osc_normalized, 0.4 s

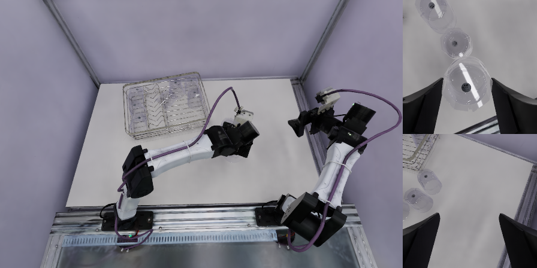R 298 -365 280, 85 41 -34, 44 -90 0, 90. L 247 -132 175, 61 -30 -74, -43 -90 1, 68. Camera -156 -6 947, 51 1 -86, -3 -100 -2

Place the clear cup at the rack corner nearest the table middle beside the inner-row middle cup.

[0.000, 0.000, 0.000, 0.000, 0.000, 0.000, -1.00, -0.051, -0.035, -0.015, -0.001, -0.001, 0.016, 0.38]
